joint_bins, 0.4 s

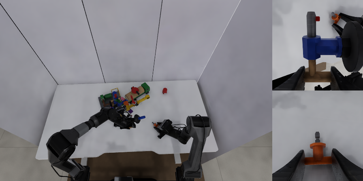R joints 1 120 -23 -51 -59 -3, 300 -163 26, 52 67 -53, 79 -62 1, 35. L joints -39 93 -64 -32 48 -21, 239 12 170, 0 -53 -85, 2 -85 53, 34. Camera -105 -28 1071, 56 1 -83, 2 -100 -1

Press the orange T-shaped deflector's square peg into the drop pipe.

139 82 134 127 154 114 0 128 128 128 128 128 128 0
